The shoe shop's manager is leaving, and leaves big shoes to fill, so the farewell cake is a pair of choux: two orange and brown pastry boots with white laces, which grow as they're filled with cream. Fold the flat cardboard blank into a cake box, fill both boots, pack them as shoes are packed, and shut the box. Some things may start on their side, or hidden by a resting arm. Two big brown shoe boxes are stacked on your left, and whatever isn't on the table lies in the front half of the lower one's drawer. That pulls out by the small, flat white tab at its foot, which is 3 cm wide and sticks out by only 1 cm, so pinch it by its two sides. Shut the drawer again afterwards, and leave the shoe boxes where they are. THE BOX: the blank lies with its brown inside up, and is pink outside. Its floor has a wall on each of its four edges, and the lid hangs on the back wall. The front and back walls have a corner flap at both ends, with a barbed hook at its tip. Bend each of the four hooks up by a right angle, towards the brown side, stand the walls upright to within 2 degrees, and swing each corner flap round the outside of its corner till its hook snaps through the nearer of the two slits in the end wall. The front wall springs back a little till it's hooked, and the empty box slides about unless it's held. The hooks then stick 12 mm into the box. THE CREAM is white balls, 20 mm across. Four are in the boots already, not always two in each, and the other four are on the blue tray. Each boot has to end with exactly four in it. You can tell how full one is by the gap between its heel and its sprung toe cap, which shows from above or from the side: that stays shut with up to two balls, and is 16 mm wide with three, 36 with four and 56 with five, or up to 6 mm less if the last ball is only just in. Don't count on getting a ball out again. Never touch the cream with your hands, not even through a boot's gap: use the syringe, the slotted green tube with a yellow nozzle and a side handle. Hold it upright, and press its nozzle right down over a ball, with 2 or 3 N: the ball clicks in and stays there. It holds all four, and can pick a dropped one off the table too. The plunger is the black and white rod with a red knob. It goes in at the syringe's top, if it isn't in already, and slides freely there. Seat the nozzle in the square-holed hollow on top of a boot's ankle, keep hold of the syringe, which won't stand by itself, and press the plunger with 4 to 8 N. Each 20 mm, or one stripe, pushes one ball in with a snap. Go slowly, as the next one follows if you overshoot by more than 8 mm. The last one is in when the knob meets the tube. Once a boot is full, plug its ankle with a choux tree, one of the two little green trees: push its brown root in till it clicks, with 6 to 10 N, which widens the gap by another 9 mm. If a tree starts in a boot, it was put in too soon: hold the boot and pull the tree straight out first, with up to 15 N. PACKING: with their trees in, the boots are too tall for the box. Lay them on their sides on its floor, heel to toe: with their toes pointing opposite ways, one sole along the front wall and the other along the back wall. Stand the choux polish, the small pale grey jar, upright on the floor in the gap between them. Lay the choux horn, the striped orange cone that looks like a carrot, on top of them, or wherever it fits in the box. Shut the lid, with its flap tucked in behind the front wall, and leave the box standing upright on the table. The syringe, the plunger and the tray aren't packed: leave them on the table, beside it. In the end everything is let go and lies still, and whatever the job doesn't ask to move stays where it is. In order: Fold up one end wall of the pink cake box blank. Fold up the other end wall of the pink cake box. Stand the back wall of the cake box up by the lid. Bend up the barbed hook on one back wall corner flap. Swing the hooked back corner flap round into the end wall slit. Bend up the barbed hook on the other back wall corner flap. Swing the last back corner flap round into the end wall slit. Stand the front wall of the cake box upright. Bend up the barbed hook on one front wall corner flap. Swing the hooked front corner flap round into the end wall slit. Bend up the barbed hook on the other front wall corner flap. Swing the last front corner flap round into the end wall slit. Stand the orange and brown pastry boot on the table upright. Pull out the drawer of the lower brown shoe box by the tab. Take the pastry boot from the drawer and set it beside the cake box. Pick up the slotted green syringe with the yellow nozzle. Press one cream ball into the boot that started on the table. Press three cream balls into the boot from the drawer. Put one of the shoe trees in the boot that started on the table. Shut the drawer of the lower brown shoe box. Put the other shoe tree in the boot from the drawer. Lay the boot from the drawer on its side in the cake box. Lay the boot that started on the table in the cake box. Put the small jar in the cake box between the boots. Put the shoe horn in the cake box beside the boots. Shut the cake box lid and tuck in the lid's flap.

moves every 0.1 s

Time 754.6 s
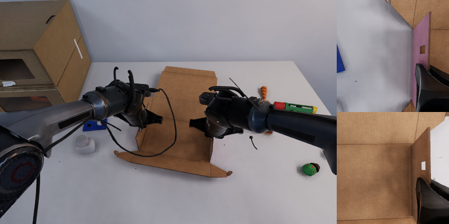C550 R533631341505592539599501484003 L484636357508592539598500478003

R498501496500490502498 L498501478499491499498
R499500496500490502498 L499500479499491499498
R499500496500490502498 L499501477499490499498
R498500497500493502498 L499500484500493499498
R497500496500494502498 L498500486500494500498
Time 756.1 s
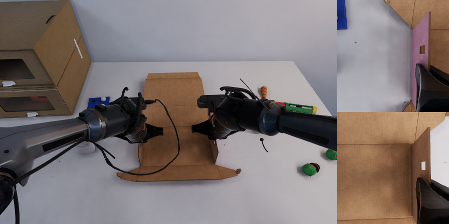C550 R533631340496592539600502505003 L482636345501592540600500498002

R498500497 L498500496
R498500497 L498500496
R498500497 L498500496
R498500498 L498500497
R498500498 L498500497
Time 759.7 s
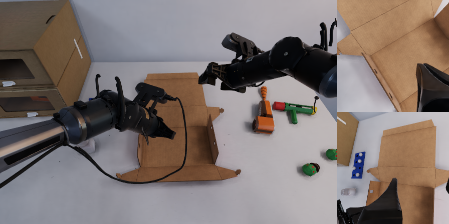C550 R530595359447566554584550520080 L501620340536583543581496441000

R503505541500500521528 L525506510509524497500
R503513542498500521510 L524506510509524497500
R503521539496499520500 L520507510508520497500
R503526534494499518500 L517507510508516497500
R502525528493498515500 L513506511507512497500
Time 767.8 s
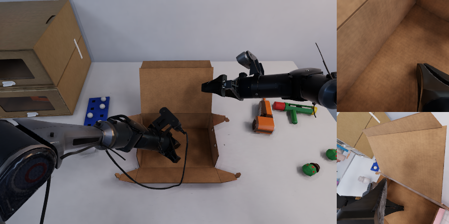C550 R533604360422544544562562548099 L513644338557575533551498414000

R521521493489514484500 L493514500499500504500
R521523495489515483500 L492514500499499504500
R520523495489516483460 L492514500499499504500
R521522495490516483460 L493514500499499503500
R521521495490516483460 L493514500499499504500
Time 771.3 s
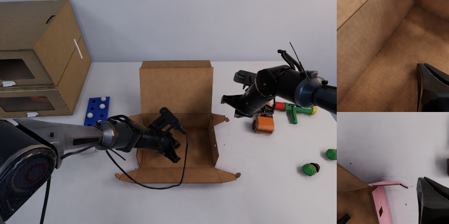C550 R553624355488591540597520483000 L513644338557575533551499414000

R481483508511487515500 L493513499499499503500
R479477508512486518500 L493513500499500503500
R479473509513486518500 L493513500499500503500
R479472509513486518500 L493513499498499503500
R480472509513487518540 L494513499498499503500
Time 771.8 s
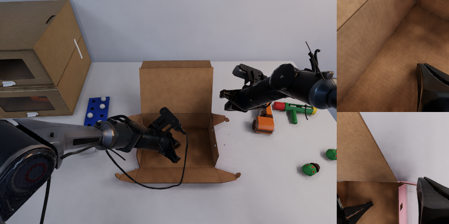C550 R545618358459579546590544506006 L513644338557575533551499414000

R480472509513487518540 L493513499498499503500
R479473508513486518540 L493513500498499503500
R479475506512485518540 L493513500498499503500
R478477505512485519540 L493513499498499503500
R478478505511485519537 L493513500499500503500
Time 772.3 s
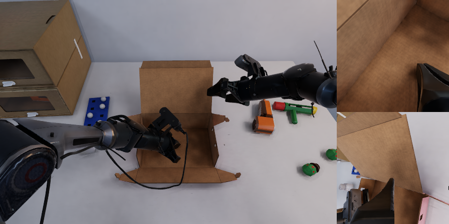C550 R537610362433557548574561530086 L513644338557575533551499414000

R479476506512486519520 L493513500499500503500
R479474507512486519507 L493513499499500503500
R486479505509490513500 L494513499498499503500
R493484503506494508500 L494513499498499503500
R498489502503498504500 L493513499498499503500
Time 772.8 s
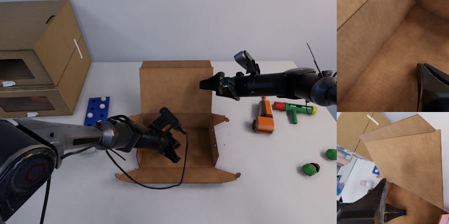C550 R531605364419540542557568545099 L513644338557575533551499414000

R499492501503499503500 L493513500498499503500
R500493501502500503500 L493513500499500503500
R500493501502499502500 L493513499499500503500
R500494501 L493513499499500504500
R500494501 L494513499498499503500
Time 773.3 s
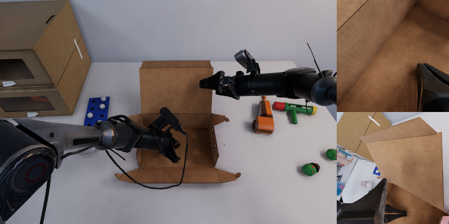C550 R531605364419540543557568546099 L513644338557575533551499414000

R500495500 L493513500498499503500
R500495500 L493513500498499503500
R500495500 L493513500499499503500
R500494500 L493513499499500503500
R500494500 L493513499499500503500
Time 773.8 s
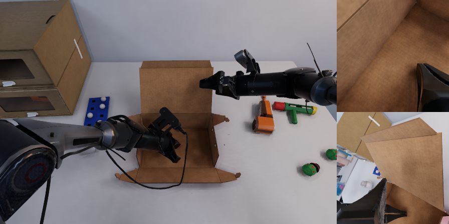C550 R531605364419540543557568546099 L513644338557575533551499414000

R500495500 L493513499498499503500
R500495500 L493513499498499503500
R500495500 L493513499498499503500
R491497505 L493513499498499503500
R481500510 L493513500498499503500
R473504514 L493513499498499503500
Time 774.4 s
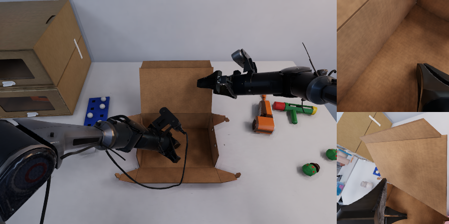C550 R528606366418539542556568547099 L513644338557575533551499414000

R470507516 L493513499498500503500
R481502508 L493513499499500503500
R493495500 L494513499499500503500
R500490494 L494513499499500504500
R501488490 L493513499498499503500
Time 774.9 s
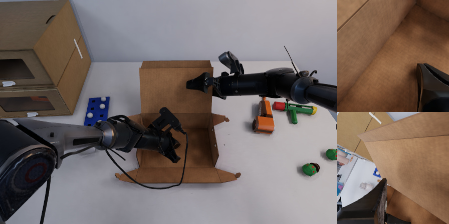C550 R522608367418540541556568547099 L513644338557575533551499414000

R500487485504500501500 L493513499498499503500
R500488482506499500500 L493513499498500503500
R499489479507498498500 L493513500498500503500
R497488477508497498500 L493513499498500503500
R496489483506498500500 L494513499499500503500
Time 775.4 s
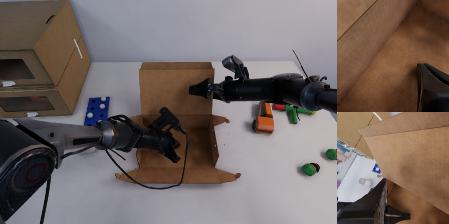C550 R524607361419540543558563551099 L513644338557575533551499414000

R495489489504498501500 L494513499499500503500
R495489493502498502500 L494513499498500503500
R494489493502498502500 L494513499498499503500
R507487496502498502500 L494513499498499503500
R520485498502498502500 L493513499498499503500
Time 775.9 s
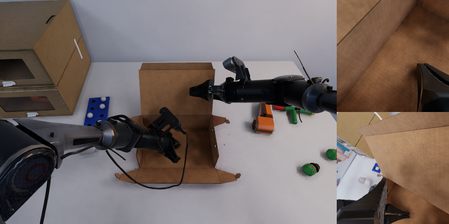C550 R525606360419540543558563552099 L513644338557575533551499414000

R528486493499501499500 L493513500499499503500
R532489489497505496500 L493513500499499503500
R527499488493509491500 L493513499499500503500
R522509490491512489500 L493513499498499503500
R521515493490515487500 L493513499498499503500
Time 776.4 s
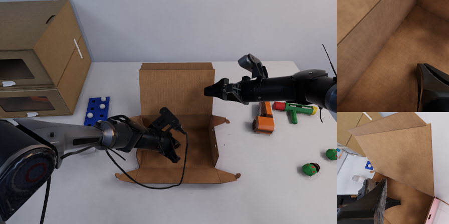C550 R536606357427550546568560542099 L513644338557575533551499414000

R521517495490516486500 L493513500498499503500
R520516495490516485460 L493513500498499503500
R520516495490517485460 L493513499498499503500
R520516495490517486460 L493513499499500503500
R521515496490517486460 L493513499499500503500
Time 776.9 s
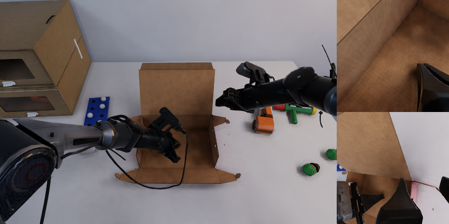C550 R543614354450572548586549515043 L513644338557575533551499414000

R521515497490517486460 L493513499499500504500
R521512498491516485466 L493513499498499503500
R519511500493515486482 L493513499498499503500
R517512500494513488500 L493513499498499503500
R514513498494511490500 L493513499498499503500
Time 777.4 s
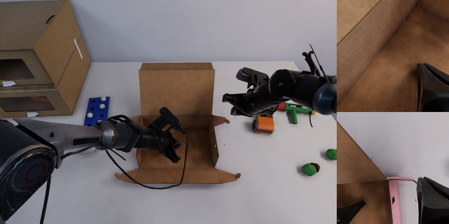C550 R550620353476586546595531491000 L513644338557575533551499414000

R509509499496507494500 L493513500499500503500
R506506499496506495500 L493513500499500503500
R505505500497505496500 L493513499499500504500
R506506499497505495500 L494513499498499503500
R506506499497505495500 L493513499498499503500
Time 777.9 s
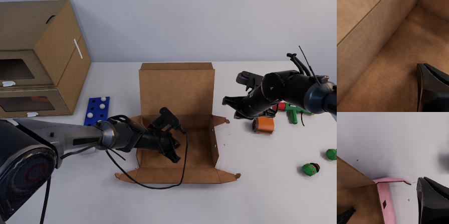C550 R553623352486590542596523482000 L513644338557575533551499414000

R506506499496505495500 L493513499498499503500
R506506500496505495500 L493513500499500503500
R504504500498503497500 L493513500499500503500
R502501500 L493513499499500504500
L494513499498499503500
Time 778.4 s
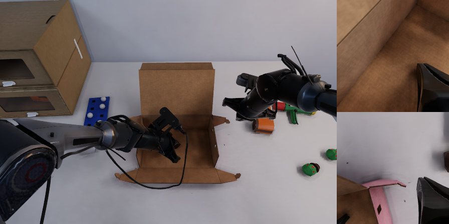C550 R554625352492592539595518476000 L513644338557575533551499414000

L493513499498499503500
L493513499498499503500
L493513499498500503500
L493513499499500503500
L493513499499500503500
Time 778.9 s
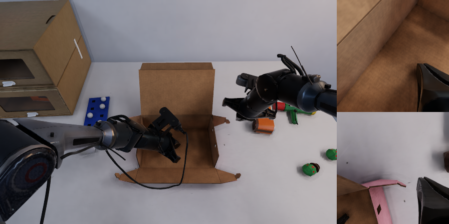C550 R554625352493592539596518477000 L513644338557575533551499414000

L494513499499500503500
L493513499498499503500
L493513499498499503500
L493513499498499503500
L493513499498499503500
R498512500 L493513499498499503500
R497525500 L493513499498499503500
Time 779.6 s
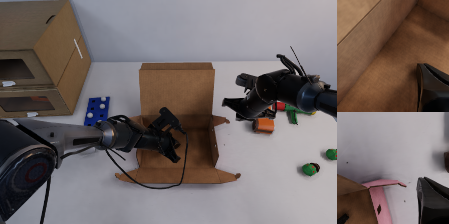C550 R554626352493592540596518477000 L513644338557575533551499414000

R494528500 L493513499498499503500
R492526500500501500500 L493513499498500503500
R489516500 L493513499499500503500
R487508500 L493513499499500503500
R487505499 L494513499498500503500
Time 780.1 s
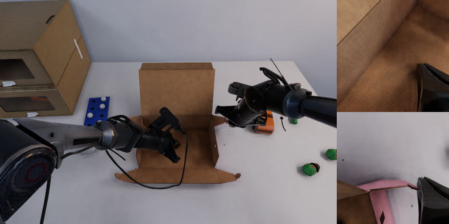C550 R550633351493592539596517477000 L513644338557575533551499414000

R486503499 L493513499498499503500
R487502500 L494513499498499503500
R487501501 L494513499498500503500
R500499500 L493513499498499503500
R514497498 L493513499498500503500
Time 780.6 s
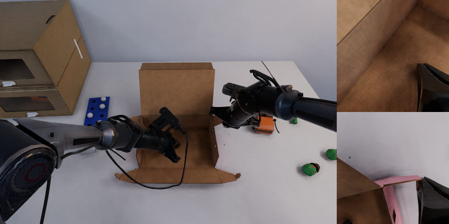C550 R547633351494591540596517477000 L513644338557575533551499414000

R515483498500500500500 L493513499499500503500
R511468497500498499500 L494513499499500503500
R500466497503492496500 L494513499498500503500
R492470499507486494500 L493513499498499503500
R488477500508482492500 L493513499498499503500
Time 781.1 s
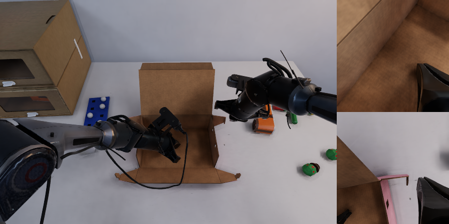C550 R549624351494591542598513486000 L513644338557575533551499414000

R487480501509479490500 L494513499498500503500
R486483501509478489500 L493513499498500503500
R486484502510478488500 L493513499498500503500
R486489503509478488540 L494513499499500503500
R486494503508478488540 L494513499499500503500
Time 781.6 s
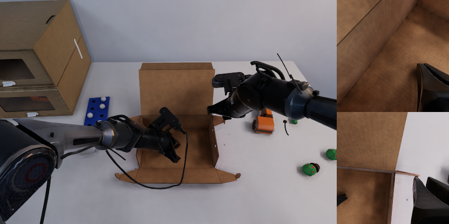C550 R543619351495587549599497516022 L513644338557575533551499414000

R487501502506479488540 L494513499498500503500
R487506501505479487540 L493513499498499503500
R488511500503480487529 L494513499498499503500
R489515500502482488513 L494513499498500503500
R491516500501485490500 L493513499498499503500
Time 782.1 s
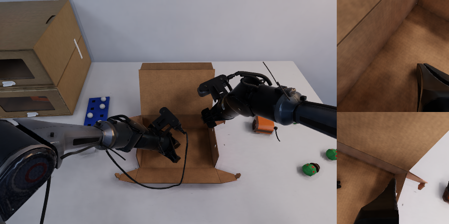C550 R538620352495585552589480541075 L513644338557575533551499414000

R494512499500490493500 L493513499499500503500
R495511499500491494500 L494513499499500503500
R495510499500492495500 L493513499499500503500
R495511500500491494500 L493513499498499503500
R494512500500490494500 L493513499498499503500
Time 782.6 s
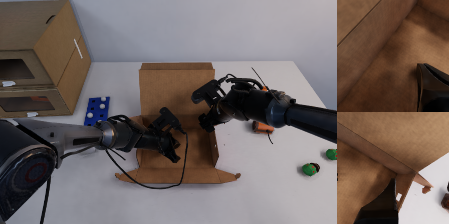C550 R537623352496585552582473551075 L513644338557575533551499414000

R494512500500490494500 L493513499498499503500
R496509499500493496500 L493513499498499503500
R498506499500496498500 L493513499498499503500
R499505499 L493513499498499503500
R499505499 L493513499498500503500
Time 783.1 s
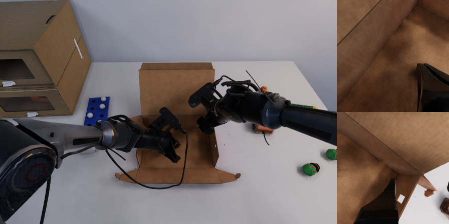C550 R536624352496585552577470555075 L513644338557575533551499414000

R499505499 L493513499499500503500
R499505499 L494513499499500503500
R499505499 L494513499498500503500
R499505499 L493513499498499503500
R500504499 L493513499498499503500
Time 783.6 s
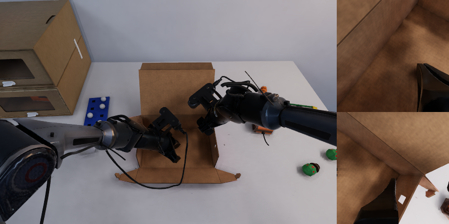C550 R535625352496585552577470556075 L513644338557575533551499414000

R500503499 L494513499498500503500
L493513499498500503500
L493513499498500503500
L494513499499500503500
R500509505 L494513499499500503500
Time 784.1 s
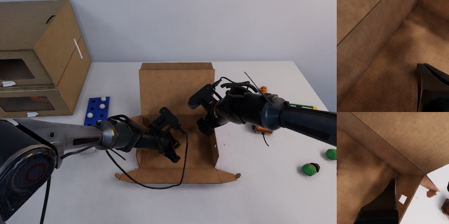C550 R535626352496586552577470557075 L513644338557575533551499414000

R499516510 L494513498498500503500
R499521514 L494513499498499503500
R500520516 L493513499498499503500
R501511514 L493513499498499503500
R501501506501504503500 L493513499498500503500
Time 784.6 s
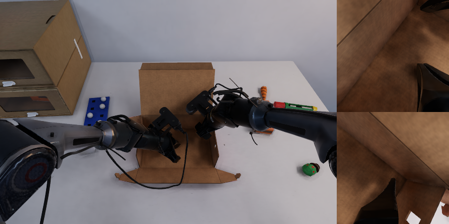C550 R535635355496586550575469559075 L513644338557575533551499414000

R502496497499506504500 L494513499498500503500
R502493494496509506493 L494513499499500503500
R503492492494512507493 L494513499499500503500
R503491491492514508486 L493513499499500503500
R504491492492515508488 L493513499498499503500
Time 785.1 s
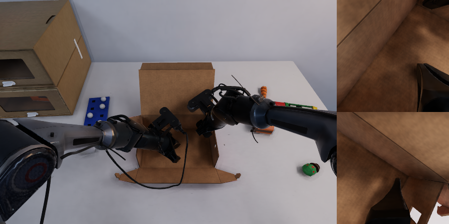C550 R535634353496589546582477552061 L513645338557575533551499414000

R503491494493516508486 L493513499498499503500
R502492494493516508489 L493513499498499503500
R501492495494518509486 L494513499498499503500
R501492496494519510487 L493513499498499503500
R500493497494521510486 L494513499498500503500
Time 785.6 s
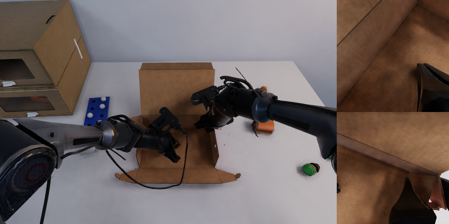C550 R535632351497592540593488536036 L513644338557575533551499414000

R500494497493522510487 L494513499499500503500
R499495497493522510486 L494513499499500503500
R499496498494521509486 L493513499499500503500
R498497498496517508487 L493513499498499503500
R497497498497513506490 L493513499498499503500
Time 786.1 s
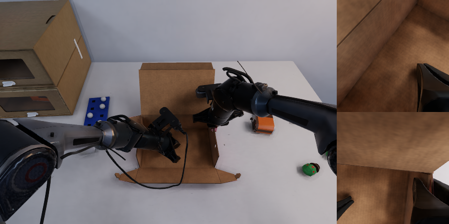C550 R535631351496594535599499512010 L513644338557575533551499414000

R498497498497509504494 L493513499498499503500
R500497498497508503500 L493513499498499503500
R500497498498506502500 L494513499498499503500
R500497498498505502500 L494513499498500503500
R500497498498504502500 L493513499498500503500
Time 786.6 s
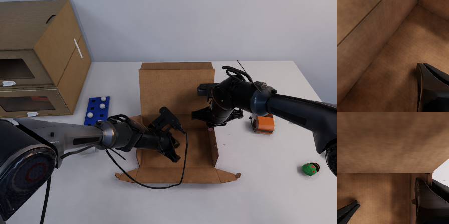C550 R534631351496594534600503503005 L513644338557575533552499414000

R500497498498502501507 L494513499499500503500
R499497499 L494513499499500503500
R499497499 L494513499499500503500
R499497499 L493513499498499503500
R500497498 L493513499498499503500
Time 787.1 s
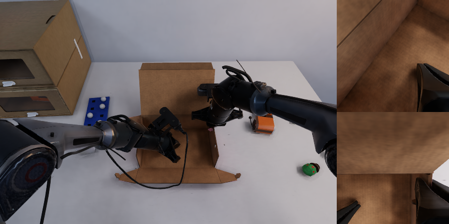C550 R534631351496594534600503503005 L513644338557575533551499414000

R500497498 L493513499498499503500
R500497498 L494513499498499503500
R500497498 L494513499498499503500
R500497498 L494513499498500503500
R500497499 L494513499499500503500
R500497499 L494513499499500503500
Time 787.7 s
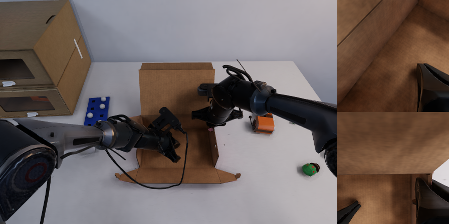C550 R534631351496594533600504502005 L513644339557575533551499414000

R500498500 L493513499499500503500
R499498500 L493513499498499503500
R499498500 L493513499498499503500
R499498500 L493513499498499503500
R499498500 L492492497499500502500
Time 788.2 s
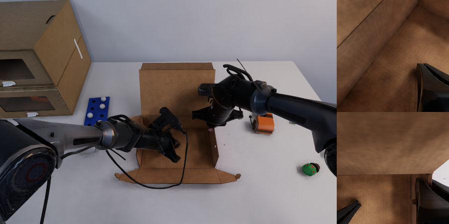C550 R534631350496594532600504501005 L513644338557575533551499414000

R499498501 L490472495500500501500
R499498501 L484460497500495499500
L482450503501491497500
L476454508500484495500
L471460510499480495500
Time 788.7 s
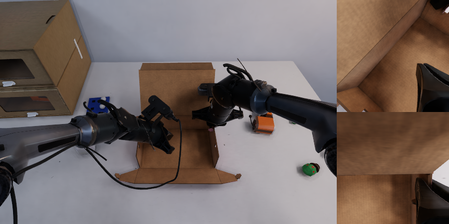C550 R534631350496595532600503501005 L506630339554575539561497421000

L468464512498478495500
L467465513498477495500
L467468513498477495500
L468471513498477496500
L469475514497478497500
